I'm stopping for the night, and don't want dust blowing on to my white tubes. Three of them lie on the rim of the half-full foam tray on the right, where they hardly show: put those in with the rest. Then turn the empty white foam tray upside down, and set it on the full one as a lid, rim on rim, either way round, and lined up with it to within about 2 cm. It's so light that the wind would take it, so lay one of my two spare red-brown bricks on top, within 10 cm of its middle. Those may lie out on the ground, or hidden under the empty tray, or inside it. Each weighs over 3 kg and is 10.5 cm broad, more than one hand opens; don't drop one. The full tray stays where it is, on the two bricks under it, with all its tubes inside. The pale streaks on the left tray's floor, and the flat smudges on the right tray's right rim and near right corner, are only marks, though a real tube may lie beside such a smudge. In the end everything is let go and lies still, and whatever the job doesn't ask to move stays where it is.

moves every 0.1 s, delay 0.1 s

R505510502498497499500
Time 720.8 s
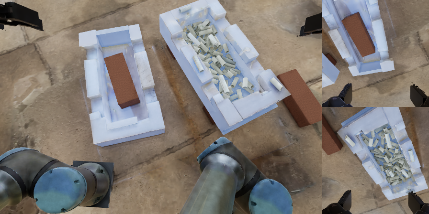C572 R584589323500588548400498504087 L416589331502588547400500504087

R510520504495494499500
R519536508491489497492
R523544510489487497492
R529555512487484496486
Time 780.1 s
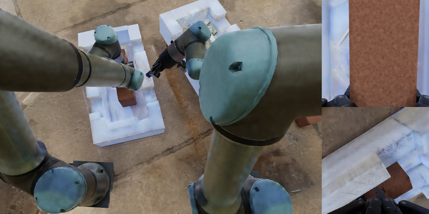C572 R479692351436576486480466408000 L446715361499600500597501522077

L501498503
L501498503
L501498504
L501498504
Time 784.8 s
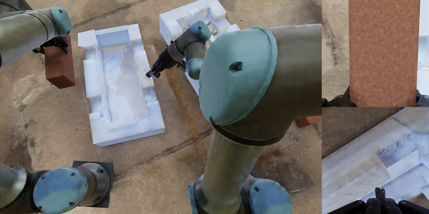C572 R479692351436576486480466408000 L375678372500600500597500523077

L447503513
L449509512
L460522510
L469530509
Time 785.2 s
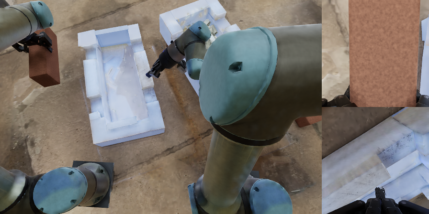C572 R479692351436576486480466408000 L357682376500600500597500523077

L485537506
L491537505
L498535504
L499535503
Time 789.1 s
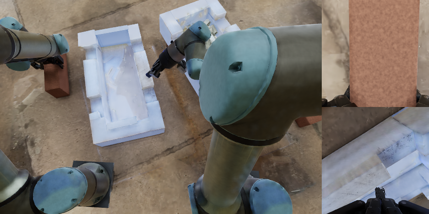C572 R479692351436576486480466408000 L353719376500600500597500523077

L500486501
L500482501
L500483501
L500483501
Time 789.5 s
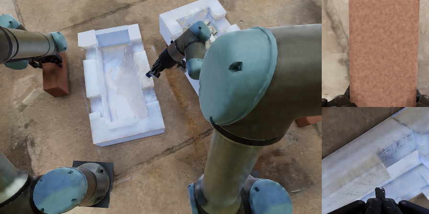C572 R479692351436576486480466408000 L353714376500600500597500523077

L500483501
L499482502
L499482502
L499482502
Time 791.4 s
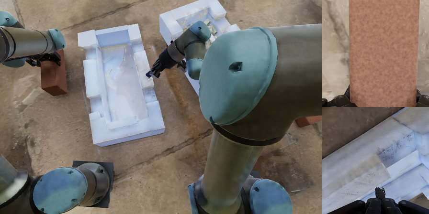C572 R479692351436576486480466408000 L353712376500600500597500523077

L500504500
L500504501
L500503501
L500503501
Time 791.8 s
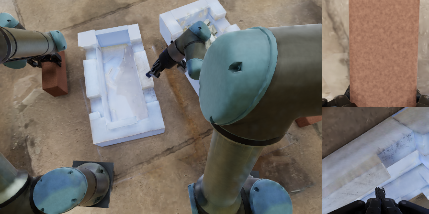C572 R479692351436576486480466408000 L353714376500600500597500523077

L500502501
L500502501
L500502501
hold
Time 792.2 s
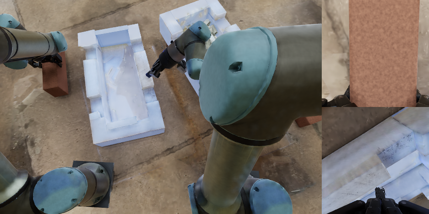C572 R479692351436576486480466408000 L353715376500600500597500523077

L500501501
L500501501
hold
hold
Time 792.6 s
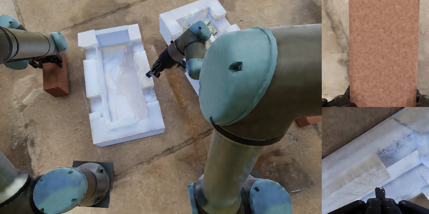C572 R479692351436576486480466408000 L353716376500600500597500523077

L500500501
hold
hold
L500500501
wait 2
L500500501
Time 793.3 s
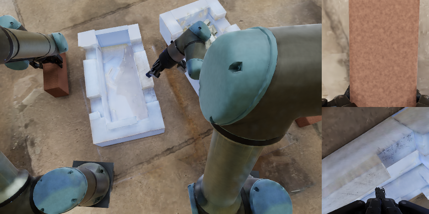C572 R479692351436576486480466408000 L353717376500600500597500523077

hold
hold
L500500501
hold
hold
hold
L500500501
hold
hold
L500500501
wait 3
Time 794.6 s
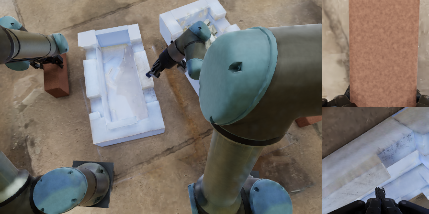C572 R479692351436576486480466408000 L353718376500600500597500523077

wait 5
L500500501
L500501501
hold
L500501501
L500501501
hold
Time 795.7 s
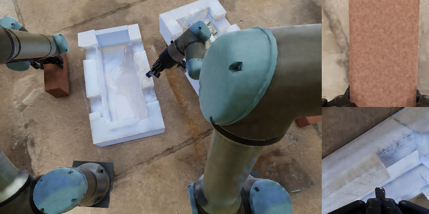C572 R479692351436576486480466408000 L353718376500600500597500523077

L500501501
hold
L500501501
hold
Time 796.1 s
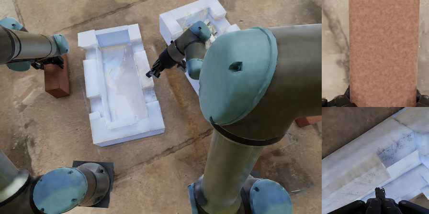C572 R479692351436576486480466408000 L353719376500600501597500523077

L500501501
hold
L500501500
L500502500
hold
L500502500
L500502499
L500503499
L500503499
L500503499
L500504499
L500504499
L500504499
L500500500
L500500500
hold
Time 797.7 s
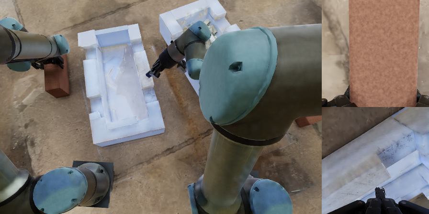C572 R479692351436576486480466408000 L353719377500600501597500523077

L500500499
hold
L500500499501500500514
L500500499501500500510
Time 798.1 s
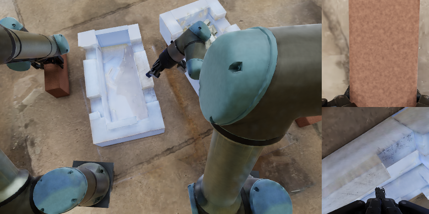C572 R479692351436576486480466408000 L353719377500600501597500523077

L500500499500500500510
L501500498499500500507
L500487499
L500474499
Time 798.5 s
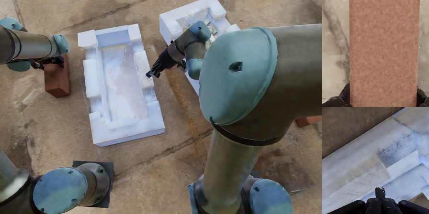C572 R479692351436576486480466408000 L353718377500600501597500523087

L501456499
L501447499
L505447492498497497500
L510453486497495494500
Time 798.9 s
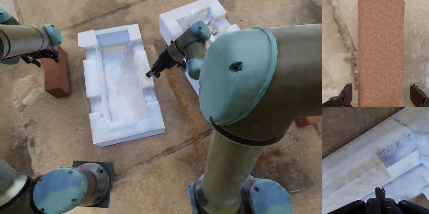C572 R479692351436576486480466408000 L353700376500600500597500524087

L516471477493488487494
L519482473489483481494
L523495467486479477490
L525499464486479477495
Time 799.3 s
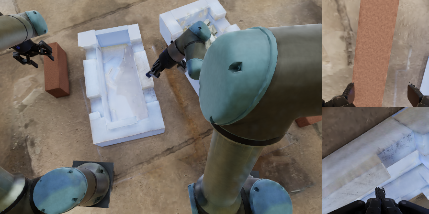C572 R479692351436576486480466408000 L360692366522597490589484542081

L526503462486479477491
L526502463486478477495
L526502463486478476491
L526502462486479477495
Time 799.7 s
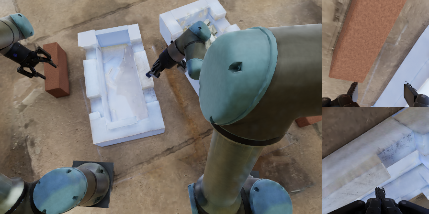C572 R479692351436576486480466408000 L369692353552584485567470568072

L526503462486479477491
L526503464486479477495
L526504466486479476490
L525504468486479476495
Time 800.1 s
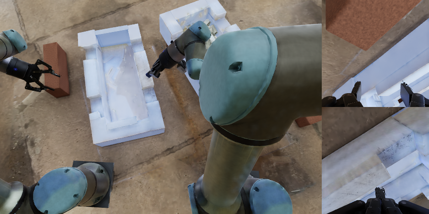C572 R479692351436576486480466408000 L378692340578562490537468587062

L525505470486479476491
L524505472486479477495
L526508472486479477491
L528509471486480478495
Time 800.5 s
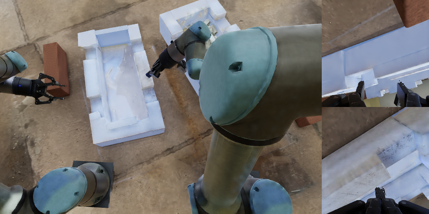C572 R479692351436576486480466408000 L387694330593536504504478598053

L536516469487481479491
L543522467489483481495
L539523475491486485493
L530520484493489488500
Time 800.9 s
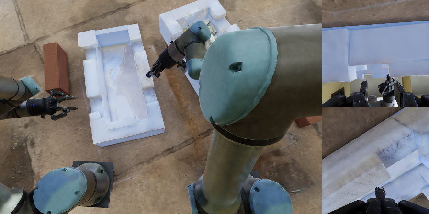C572 R479692351436576486480466408000 L399699320597516520481493598043

L515511494496495493500
L507506496498498497500
hold
L501501499
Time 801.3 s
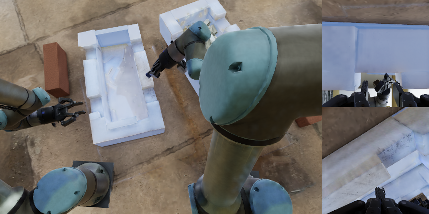C572 R479692351436576486480466408000 L405703317596510526474500596041

hold
hold
L509501502
L517501504
L523502506500500499500
